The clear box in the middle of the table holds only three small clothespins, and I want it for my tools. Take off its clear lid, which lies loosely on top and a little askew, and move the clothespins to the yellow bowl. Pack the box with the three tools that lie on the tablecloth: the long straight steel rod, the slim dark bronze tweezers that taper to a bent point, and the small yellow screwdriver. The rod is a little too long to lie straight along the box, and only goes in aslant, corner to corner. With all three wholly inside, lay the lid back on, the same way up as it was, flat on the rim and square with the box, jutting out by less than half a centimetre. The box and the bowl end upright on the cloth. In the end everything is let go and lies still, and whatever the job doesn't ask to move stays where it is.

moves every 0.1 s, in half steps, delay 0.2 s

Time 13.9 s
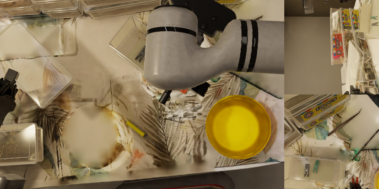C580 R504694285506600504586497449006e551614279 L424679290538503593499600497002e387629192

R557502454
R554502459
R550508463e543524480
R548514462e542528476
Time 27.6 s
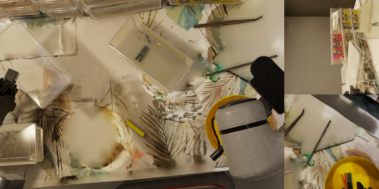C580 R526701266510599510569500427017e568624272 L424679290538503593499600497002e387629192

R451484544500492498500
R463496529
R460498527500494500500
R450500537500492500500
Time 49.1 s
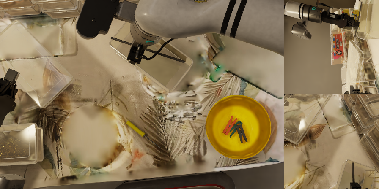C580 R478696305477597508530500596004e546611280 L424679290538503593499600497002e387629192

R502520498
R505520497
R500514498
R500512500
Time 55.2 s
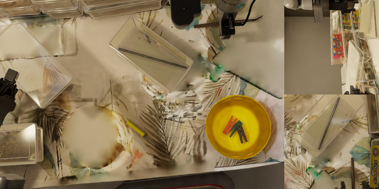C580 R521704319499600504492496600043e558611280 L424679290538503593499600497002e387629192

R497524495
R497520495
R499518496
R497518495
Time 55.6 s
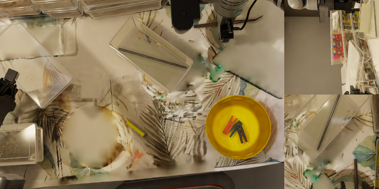C580 R521709319499600504492496600043e556614279 L424679290538503593499600497002e387629192

R497512495
R497508495
R498506498
R499508496498498500486
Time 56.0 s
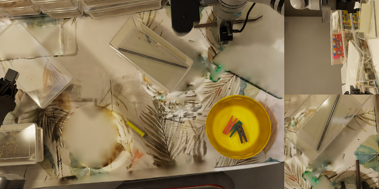C580 R521711319499600504492496600043e555615279 L424679290538503593499600497002e387629192

R497508495498498500486
R494506497500500500476
R494506497500498502484
R494504497500498502475
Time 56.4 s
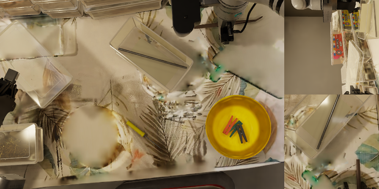C580 R521713319500600503491497600028e555615278 L424679290538503593499600497002e387629192

R497504495500500500483
R496502497500500500492
R495502495498500500492
R495502495498500502492
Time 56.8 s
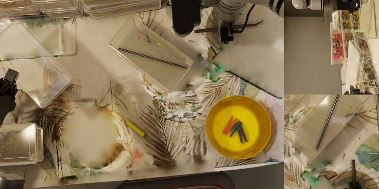C580 R521713319500600504491496600009e555616278 L424679290538503593499600497002e387629192

R495502495
R497502495
R497500495
R497502495
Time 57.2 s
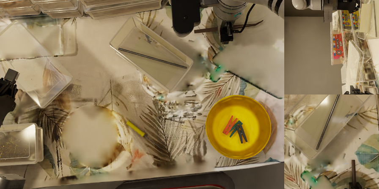C580 R521713319500600503491497600009e554616278 L424679290538503593499600497002e387629192

R497502495
R497502495
R497500495
R497500495
R497502495
R497502495
R497502495
R497500495
R497500495
R496468497
R496434497
R497412504
R501410504
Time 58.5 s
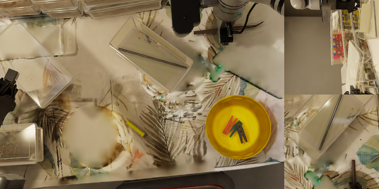C580 R520709318499600502491498600009e556614279 L424679290538503593499600497002e387629192

R484426500502504502492
R468442495501510504492
R446468484501514508492
R434488480501518510492
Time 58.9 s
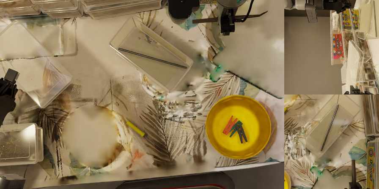C580 R518694318498600503494497600009e559606281 L424679290538503593499600497002e387629192

R444498480501512508492
R442498480501514508492
R434498478501518510492
R423498475500518512492
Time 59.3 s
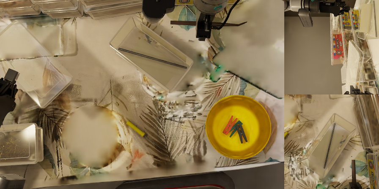C580 R509691315493600504505497600009e557606281 L424679290538503593499600497002e387629192

R425498475500518512492
R431498476501516510492e475522494
R440498479501512510492e477520495
R452502479499510508492
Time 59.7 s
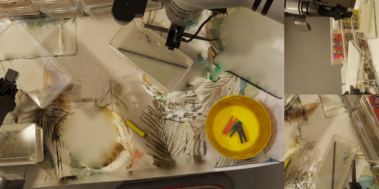C580 R494691310486599506523498597009e552608281 L424679290538503593499600497002e387629192

R473502488499506504492
R477498491500504502492
R475498492501506504492
R473498490501504504492
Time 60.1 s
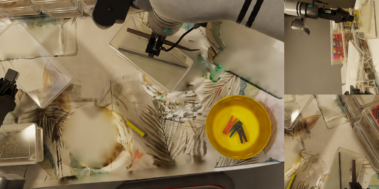C580 R487691307482598507530499595009e549611280 L424679290538503593499600497002e387629192

R479498491499504504492
R481498493
R481498493500502502492
R481500493500504502492
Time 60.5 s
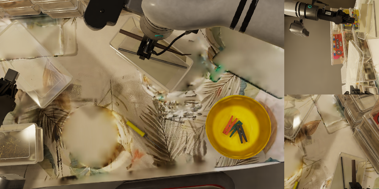C580 R484691306481598508534500594009e548611280 L424679290538503593499600497002e387629192

R480500495501504504492
R486498496
R495498495
hold
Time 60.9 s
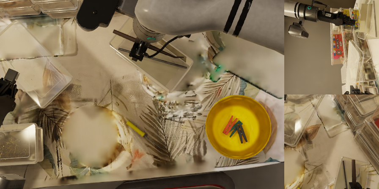C580 R480691305479597509537500593009e546612280 L424679290538503593499600497002e387629192

hold
hold
R500520498
R502538498
R503530496
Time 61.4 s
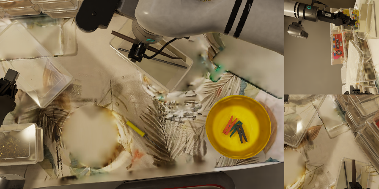C580 R480691305478597509537500593009e546612280 L424679290538503593499600497002e387629192

R505524497
R505524497
R509526493
R505518497
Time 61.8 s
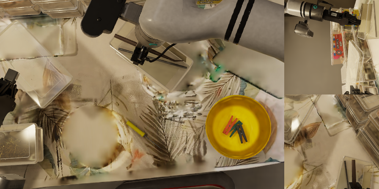C580 R480697305478597509537500593009e547615279 L424679290538503593499600497002e387629192

R501516496
R498514498
R500516498
R500516500
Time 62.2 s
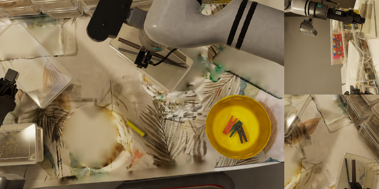C580 R481701304478597509537500593009e548617278 L424679290538503593499600497002e387629192

R500518500
R498512500
R498506498498498500514
R498500498498498500508
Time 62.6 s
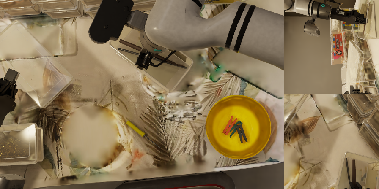C580 R481703304478597509537500593009e547618277 L424679290538503593499600497002e387629192

R498498500500500500506
hold
hold
hold
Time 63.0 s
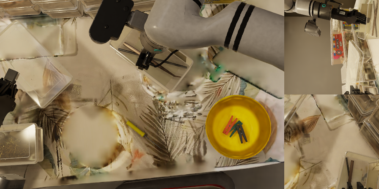C580 R482704304479597508536500593017e547618277 L424679290538503593499600497002e387629192

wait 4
R498472498
R499444496
R495448475499506496500
R497468451495514491500
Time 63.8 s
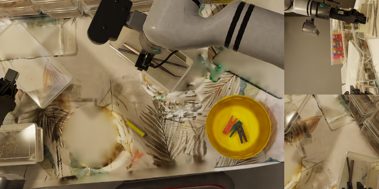C580 R481701303479597508536501593017e547617278 L424679290538503593499600497002e387629192

R494486432495512489500
R492498428495512489500
R490502426493512489500
R493502452495508493500
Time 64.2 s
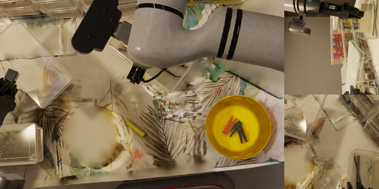C580 R480695293485599507546501589017e544614279 L424679290538503593499600497002e387629192

R491502450497508493504
R494502441495514491500
R489500434493508491500
R494502447495508493500
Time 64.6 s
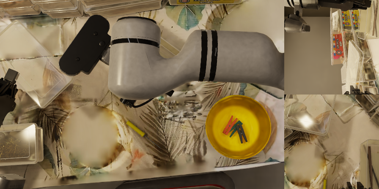C580 R479695282491600505554501584018e539615277 L424679290538503593499600497002e387629192

R495502467499504496500
R496500473499502496500
R497500475499506496500
R496500473496506497500
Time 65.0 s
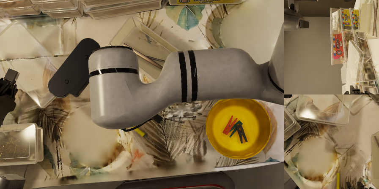C580 R478695273496600502558500581020e533616276 L424679290538503593499600497002e387629192

R497500479
R497500481498502498500e490484503
R498500484498504498500e487478504
R498498488
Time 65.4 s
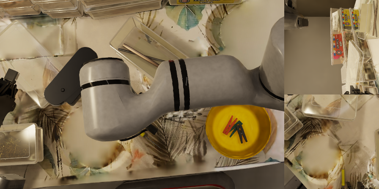C580 R477695268498600501561500579020e531616275 L424679290538503593499600497002e387629192

R499500490498504498500
R497500490
R499500494
Re496490501
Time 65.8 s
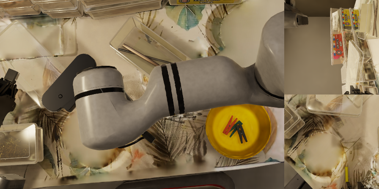C580 R477695266499600500563500578020e529614275 L424679290538503593499600497002e387629192

Re498490502
hold
hold
hold
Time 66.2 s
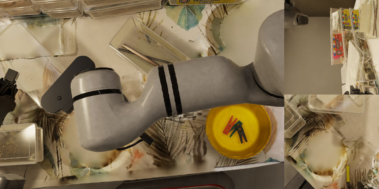C580 R477695265500600500563501577020e528613275 L424679290538503593499600497002e387629192

R500526500
R500550500
R501540496
R499532496
R498536498e494502497
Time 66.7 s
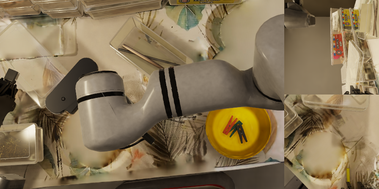C580 R477701265500600500563500577020e529615274 L424679290538503593499600497002e387629192

R500536498e494500497
R498526500
R500516500
R501514496
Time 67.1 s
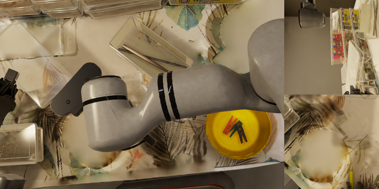C580 R477707265499600500563500577020e528616274 L424679290538503593499600497002e387629192

R500516498
R500518498e492492501
R500516498e492490501
R497508504
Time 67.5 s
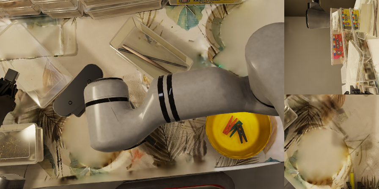C580 R477710265500600500563500577020e528617273 L424679290538503593499600497002e387629192

R500506502
R500506500
R500508498500500500494
R500508498500500500494e492490501
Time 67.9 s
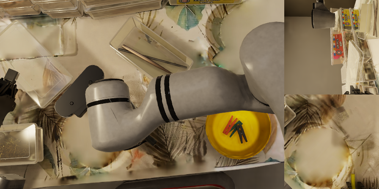C580 R477712265499600500563500577020e527616273 L424679290538503593499600497002e387629192

R500506498500500500481e492488501
R497500504500500500485
R499500504500500498493
R500500500500500500492
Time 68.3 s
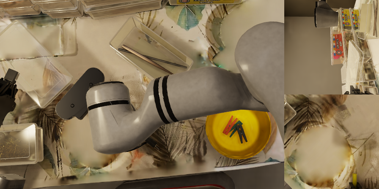C580 R477713265499600500563501578008e526615274 L424679290538503593499600497002e387629192

R498500498500500500492
hold
hold
hold
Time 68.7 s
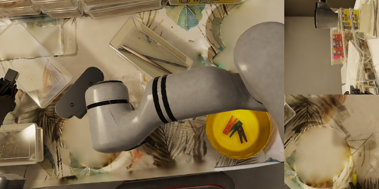C580 R477713265500600500563500578009e526615274 L424679290538503593499600497002e387629192

hold
R500466498
R500430498
R499414506
R503414510
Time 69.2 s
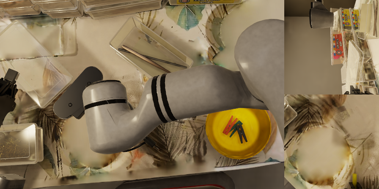C580 R477709264500600500563500577009e526613274 L424679290538503593499600497002e387629192

R506434529502506500492
R510452546504512503492
R515476565506518503492
R516492571505520505492
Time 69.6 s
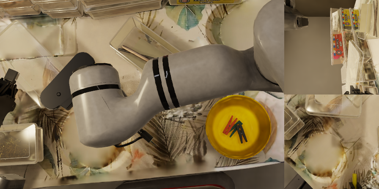C580 R477694267499600500565500576009e528604278 L424679290538503593499600497002e387629192

R517500567504520503492
R517500567504520503492
R514500571503520505492
R515500577503522505492
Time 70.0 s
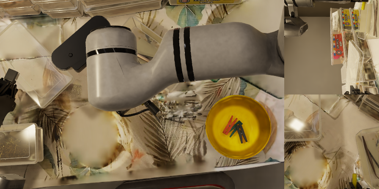C580 R480692280498600504574499567009e533603280 L424679290538503593499600497002e387629192

R511500550504516503492
R511500548504514503492
R514502561504518503492
R516500561504518503492
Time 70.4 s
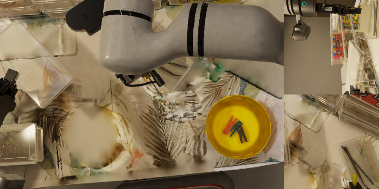C580 R482692292496600506582500557009e537602281 L424679290538503593499600497002e387629192

R509518538502512502492
R505532525502508502492
R505536519
R503530508e499528494
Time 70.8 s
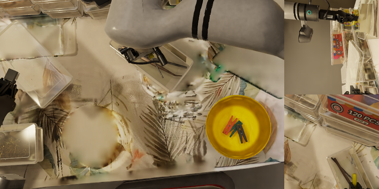C580 R484694302495599509587500549009e538603281 L424679290538503593499600497002e387629192

R502526502e499526494
R503524496
R500520498
R502518498
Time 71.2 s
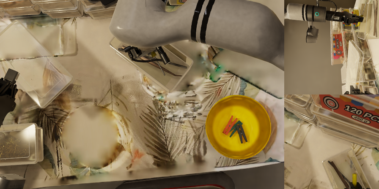C580 R484700304495599509588500548009e537608280 L424679290538503593499600497002e387629192

R502518498
R502518500
R500516500
R500508498500502500514
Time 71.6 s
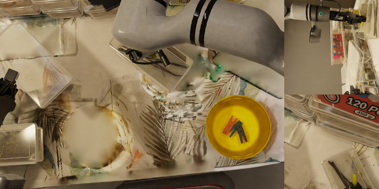C580 R484703304495599509588500548009e537610279 L424679290538503593499600497002e387629192

R502504498500502500508
R502502500500500500506
hold
hold
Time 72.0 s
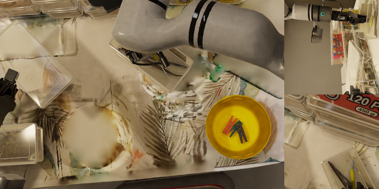C580 R484704304495599509588500547017e536611279 L424679290538503593499600497002e387629192

hold
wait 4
R500472500
R500444500
R508432497500502500500
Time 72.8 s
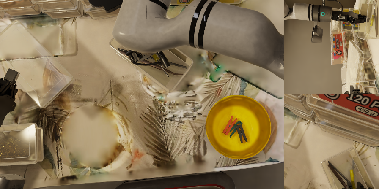C580 R485704304495599509588500547017e537610279 L424679290538503593499600497002e387629192

R522438491
R543454480498508500500
R556468474496514499500
R547484482496510497500
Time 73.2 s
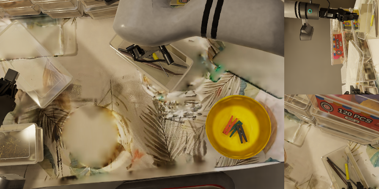C580 R487692302495600509589500545017e541604281 L424679290538503593499600497002e387629192

R543484482496510497500 L522502501
R551482469496512499500 L546504503500498500499
R565480467494514499500e561502497 L560504503500496498499
R543488482496508499500e539506497 L534504501
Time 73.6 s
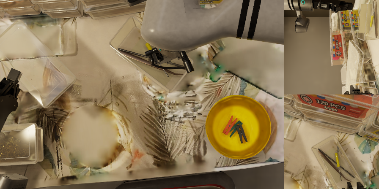C580 R497688297497600506593500537017e551602282 L426679291538503593498600498002e387629191

R541488482498510498500 L540504504500496498499
R548482473496512497500 L558506504502494500499
R563480469494512497500 L576504503501494496499
R543488482498508500500 L548504503501496496499
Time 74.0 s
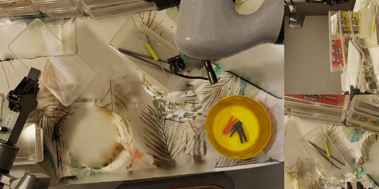C580 R507685291498600503595501530017e560602281 L436680291535503594497600498002e392634189

R535490485498508500500 L548502505501496496499
R535488483498508500500 L560506505500494500499e555534480
R541486480498508498500 L576504505501494496499e570538478
R528492486498506498500 L548504503501494496499
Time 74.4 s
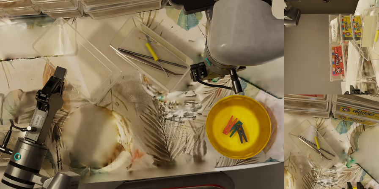C580 R516683287499600501597501523017e568601280 L448681292532502595498600499002e400640186

R511496495 L548504503
L560508503500494500499
L558506502
L552512505501494496499
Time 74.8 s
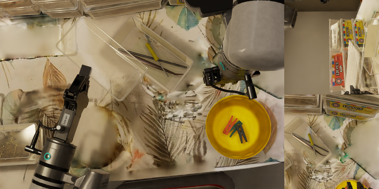C580 R520682285500600500598500520017e572600279 L459682293529501596499600499002e410645184

L552520505502494498499
L542512504
L527516506
L523526507
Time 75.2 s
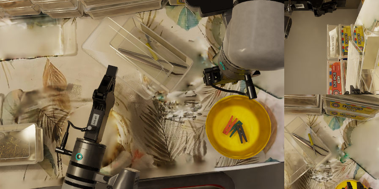C580 R520681285500600500598500520017e572600279 L470685293526500597500600500002e421650185

L527526508500498500499
L521512505
L514512504e506508525
L508516503e502508531
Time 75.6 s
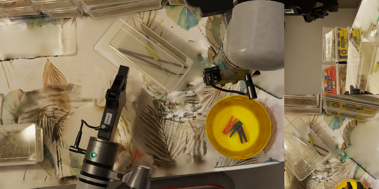C580 R520681285500600500598500520017e572600279 L474690294524500597500600500002e427652189

L505516505
L507512505
L508510503
L506510503
